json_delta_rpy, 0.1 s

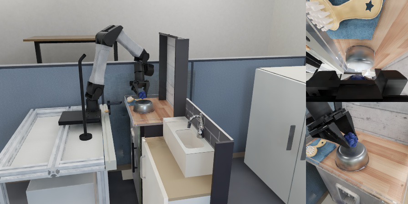R 263 16 88, -3 -53 -85, 100 2 -4, 39. Camera 60 -1279 486, 19 93 -32, 98 -20 0

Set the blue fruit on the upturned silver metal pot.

{"arm": {"position": {"x": 0.4, "y": 0.2, "z": -1.8}, "rotation": {"roll": -0.2, "pitch": -0.1, "yaw": -0.2}, "grip": 0.43}}
